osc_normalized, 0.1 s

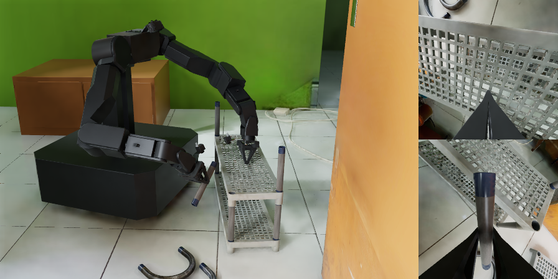R 422 -278 263, 46 50 -73, 87 -41 27, 23. L 521 -41 263, 5 -31 -95, -56 78 -28, 0. Camera 946 -1666 972, -32 88 -34, 94 34 0

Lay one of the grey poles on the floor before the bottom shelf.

[-0.026, 0.018, -0.068, -0.096, 0.043, 0.055, 1.00, 0.000, 0.000, 0.000, 0.000, 0.000, 0.000, 1.00]
